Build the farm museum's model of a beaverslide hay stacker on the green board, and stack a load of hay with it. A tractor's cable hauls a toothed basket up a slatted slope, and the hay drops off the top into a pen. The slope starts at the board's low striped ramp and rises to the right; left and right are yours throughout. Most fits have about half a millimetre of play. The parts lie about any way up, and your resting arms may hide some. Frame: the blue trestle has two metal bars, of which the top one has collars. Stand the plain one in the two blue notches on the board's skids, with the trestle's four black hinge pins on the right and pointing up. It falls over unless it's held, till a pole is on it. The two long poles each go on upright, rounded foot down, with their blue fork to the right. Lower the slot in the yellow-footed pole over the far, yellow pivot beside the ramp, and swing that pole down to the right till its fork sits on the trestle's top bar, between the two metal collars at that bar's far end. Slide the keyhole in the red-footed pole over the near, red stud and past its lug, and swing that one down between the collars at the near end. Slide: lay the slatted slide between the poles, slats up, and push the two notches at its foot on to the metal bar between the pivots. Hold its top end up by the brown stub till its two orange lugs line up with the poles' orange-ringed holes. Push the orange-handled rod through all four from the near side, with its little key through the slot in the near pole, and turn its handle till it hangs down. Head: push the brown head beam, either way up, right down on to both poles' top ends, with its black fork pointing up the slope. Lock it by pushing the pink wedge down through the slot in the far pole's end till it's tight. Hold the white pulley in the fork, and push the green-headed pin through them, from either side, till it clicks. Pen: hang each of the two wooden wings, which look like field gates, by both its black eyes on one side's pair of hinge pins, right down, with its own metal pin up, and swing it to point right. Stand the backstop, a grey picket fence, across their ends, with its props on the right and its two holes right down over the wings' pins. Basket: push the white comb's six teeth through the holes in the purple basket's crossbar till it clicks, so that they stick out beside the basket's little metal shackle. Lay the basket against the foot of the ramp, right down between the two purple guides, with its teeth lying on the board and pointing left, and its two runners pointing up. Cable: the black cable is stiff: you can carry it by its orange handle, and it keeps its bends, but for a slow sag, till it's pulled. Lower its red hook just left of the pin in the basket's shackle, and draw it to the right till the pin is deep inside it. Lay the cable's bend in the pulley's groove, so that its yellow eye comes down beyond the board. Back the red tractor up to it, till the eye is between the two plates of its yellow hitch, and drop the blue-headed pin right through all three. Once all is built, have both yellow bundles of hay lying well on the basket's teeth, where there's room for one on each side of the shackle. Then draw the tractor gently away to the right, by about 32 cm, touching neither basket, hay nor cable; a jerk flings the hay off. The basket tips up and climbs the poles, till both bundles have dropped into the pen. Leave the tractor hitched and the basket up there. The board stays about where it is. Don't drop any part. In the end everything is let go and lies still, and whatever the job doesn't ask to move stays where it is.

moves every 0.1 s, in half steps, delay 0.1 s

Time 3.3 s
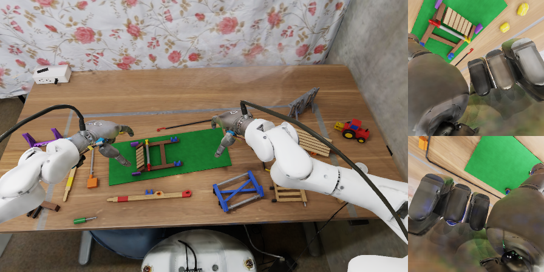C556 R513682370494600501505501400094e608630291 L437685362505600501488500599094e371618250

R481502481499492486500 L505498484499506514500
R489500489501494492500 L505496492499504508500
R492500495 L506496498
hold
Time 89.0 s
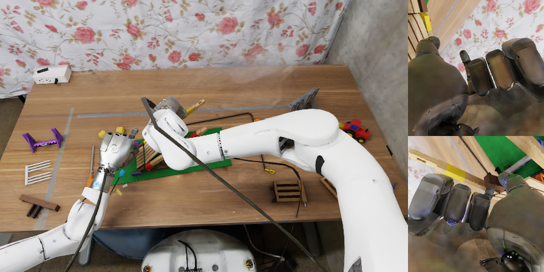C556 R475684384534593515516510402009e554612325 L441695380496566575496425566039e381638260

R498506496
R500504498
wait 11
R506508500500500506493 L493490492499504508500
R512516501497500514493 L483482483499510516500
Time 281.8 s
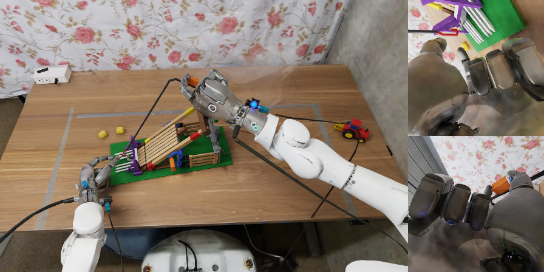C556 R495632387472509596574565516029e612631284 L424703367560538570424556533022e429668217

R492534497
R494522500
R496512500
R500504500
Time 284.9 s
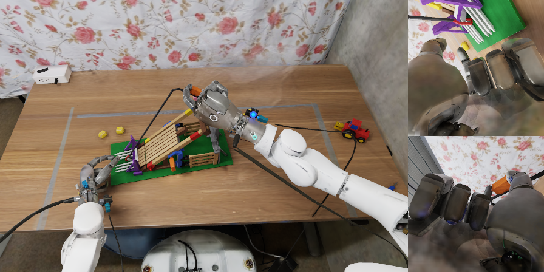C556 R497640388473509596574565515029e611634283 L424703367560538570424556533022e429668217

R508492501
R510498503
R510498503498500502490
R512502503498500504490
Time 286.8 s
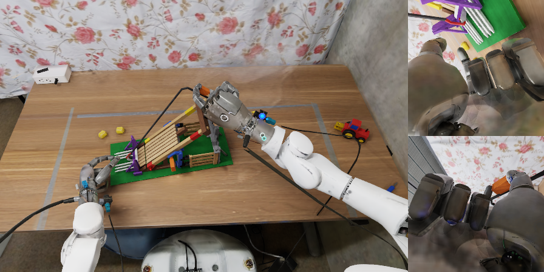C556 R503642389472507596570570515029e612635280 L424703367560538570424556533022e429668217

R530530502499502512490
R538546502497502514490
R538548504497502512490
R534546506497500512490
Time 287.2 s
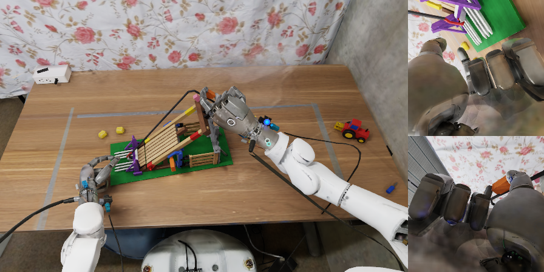C556 R509647389472505596563576514029e610639279 L424703367560538570424556533022e429668217

R534546508497500512490
R530544508497502512490
R528542508495502512490
R524536506497500510490
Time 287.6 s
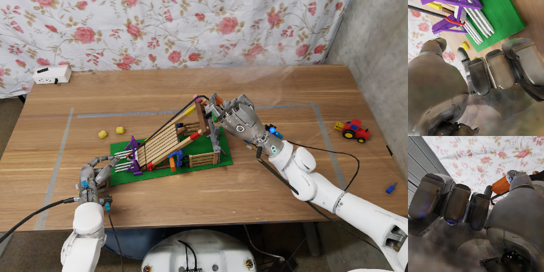C556 R514655390472505596556582513029e607644277 L424703367560538570424556533022e429668217

R522532505497500508490
R518528505497500508490
R514524505498500506490
R512522503500500506490
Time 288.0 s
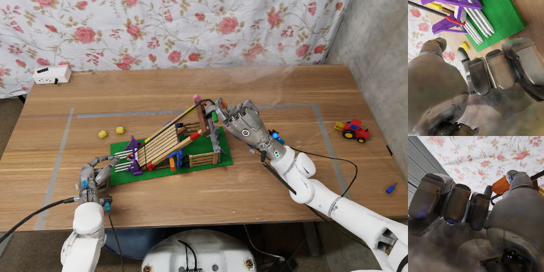C556 R518661391471504596552585512029e604647277 L424703367560538570424556533022e429668217

R514522503500500506490
R512520503498502504490
R510518503498502504490
R506514502
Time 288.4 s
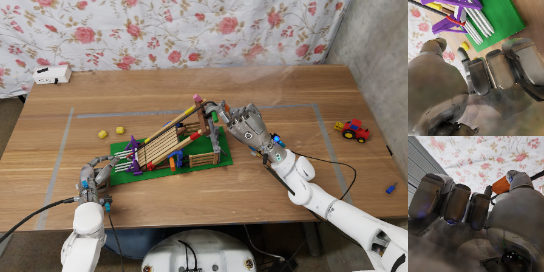C556 R520664391472504596548587511029e602649277 L424703367560538570424556533022e429668217

R506514502500500504490
R508514503
R508514503498500504490
R506512500
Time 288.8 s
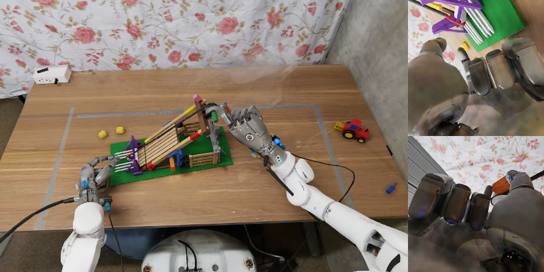C556 R521667392472504596546588510029e600651277 L424703367560538570424556533022e429668217

R504510500500500504490
R504510500
R506510502
R504506502
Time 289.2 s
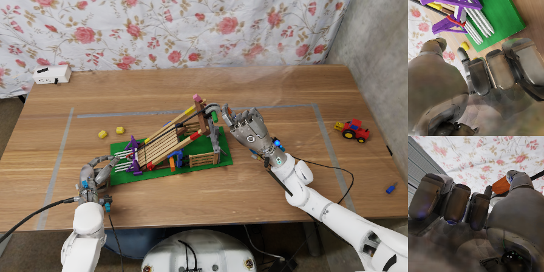C556 R522668392472503596545589510029e599652277 L424703367560538570424556533022e429668217

hold
hold
hold
hold
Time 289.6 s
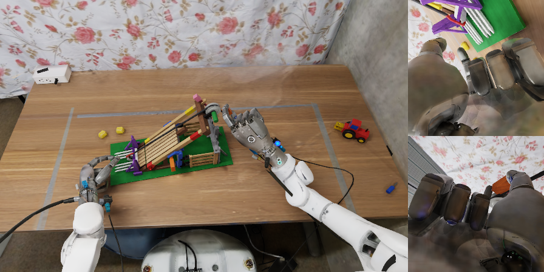C556 R522669392472503596545589510029e598652277 L424703367560538570424556533022e429668217

R500500500500500502514
R500500500500500502514
R500500500500500500514
hold
hold
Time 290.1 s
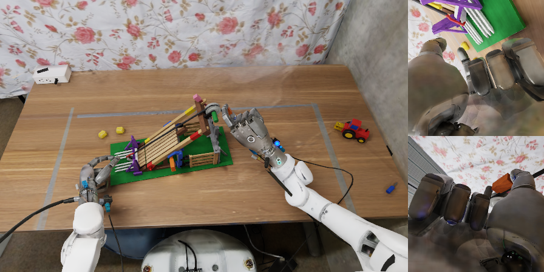C556 R522669392471503596544589510039e598652277 L424703367560538570424556533022e429668217

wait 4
R503500488
R508500476
R513500457
R516498443
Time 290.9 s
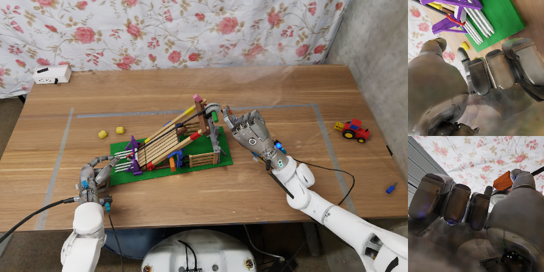C556 R524668388472503596544589511039e601651274 L424703367560538570424556533022e429668217

R533510452494506502500
R548520469488514501500
R576538509478528503506
R594550538472536504506
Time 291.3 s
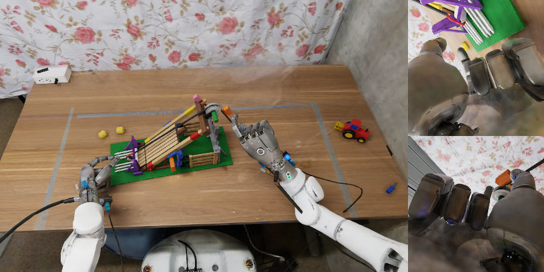C556 R534672383482511598544590498041e607649267 L424703367560538570424556533022e429668217

R603554551470542502508
R603552551470542502506
R591546546474538504500
R583542543476534502500
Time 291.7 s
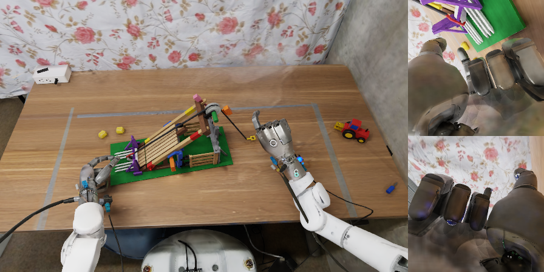C556 R554683394510532594537587467048e609647264 L424703367560538570424556533022e429668217

R566534536480528503500
R554522532484522503500
R537512524490516501500
R523508518494510502500
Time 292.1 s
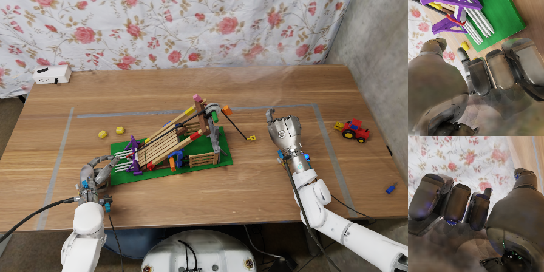C556 R566690400525543586529582450048e609647265 L424703367560538570424556533022e429668217

R509502509
R504502504
hold
hold
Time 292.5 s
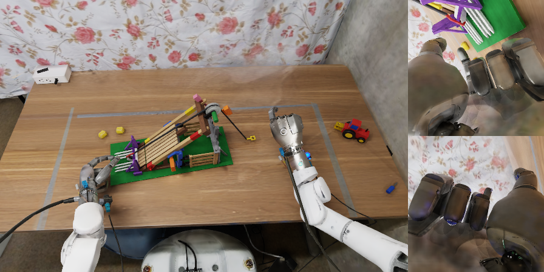C556 R567690401527544586528581449049e610646265 L424703367560538570424556533022e429668217

R520502503494504506500
R540504505487508511500
R580504505475514520500
R608510505466518528500
R628502506462520532500
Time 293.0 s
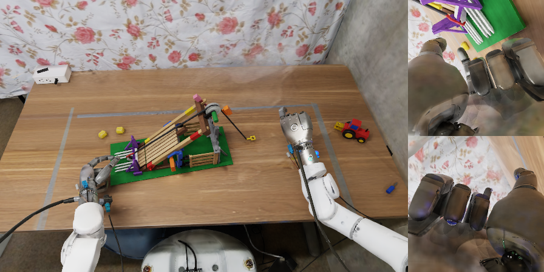C556 R582694402527563573510573433049e615639265 L424703367560538570424556533022e429668217

R630502508460520533500
R634496511460522531500
R637498513460522531500
R643500515460522531500e509464511
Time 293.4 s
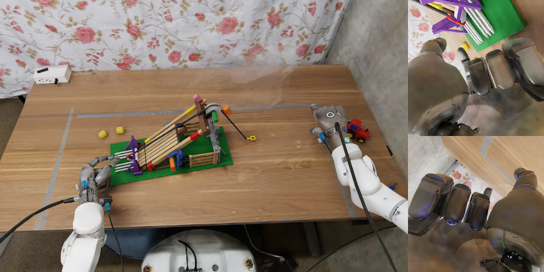C556 R607698402515588545482547414049e622626265 L424703367560538570424556533022e429668217

R647496517462524532500e496492524
R637494517466524530500
R625496518470522528500
R599496516474518524500
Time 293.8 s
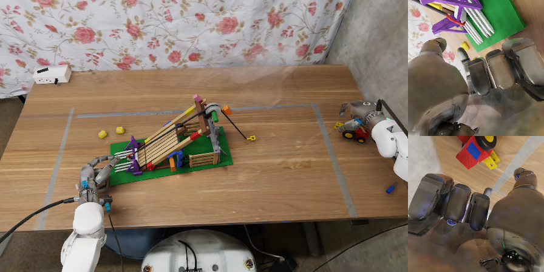C556 R633700403500598517462516409049e621623272 L424703367560538570424556533022e429668217

R581498515479516521500
R553496513487512513500
R537494512493508510500
R516498507496504506500
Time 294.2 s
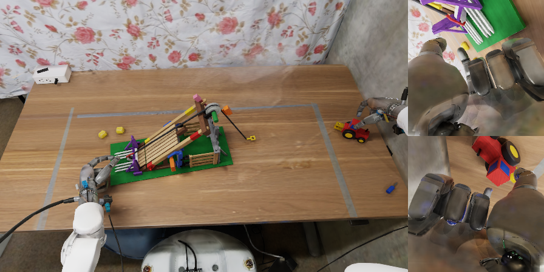C556 R645700405491599506454502411049e616624283 L424703367560538570424556533022e429668217

R506500504
hold
hold
hold
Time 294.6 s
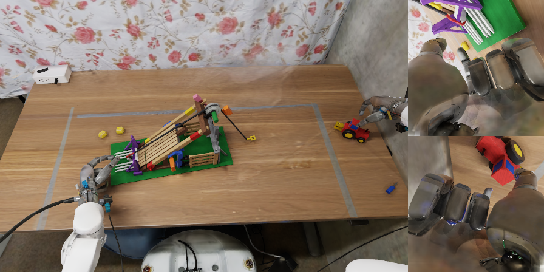C556 R646700405490599506453500412049e615624286 L424703367560538570424556533022e429668217

hold
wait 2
R498512502502498500492
R498522502502498498492
R496526500
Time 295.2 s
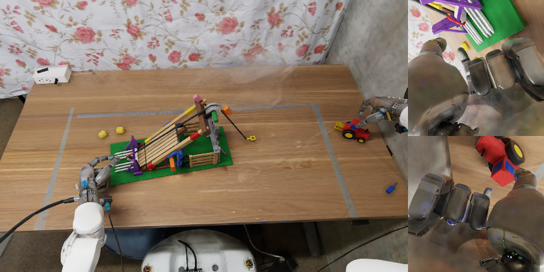C556 R646702405490599506454501411043e614624287 L424703367560538570424556533022e429668217

R496522500
R498516500502498500500
R498512502
R498512502
